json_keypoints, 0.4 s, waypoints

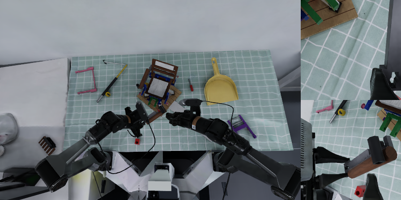R 179 -53 271, 39 63 -67, 22 -77 -60, 41. L 168 91 181, 17 -38 -91, -90 -43 2, 26. Camera 0 -11 1062, 30 6 -95, 1 -100 -6
{"right": {"points": [132.5, -129.1, 351.6, 172.2, -29.8, 289.3, 185.7, -76.4, 253.1]}, "left": {"points": [147.7, 136.7, 290.3, 147.2, 80.7, 181.7, 188.3, 100.3, 181.0]}}

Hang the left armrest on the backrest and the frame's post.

{"right": {"points": [131.3, -89.6, 356.0, 172.1, 13.9, 301.5, 173.1, -28.2, 256.8]}, "left": {"points": [138.3, 170.4, 310.4, 165.0, 107.4, 211.4, 182.1, 117.8, 211.4]}}
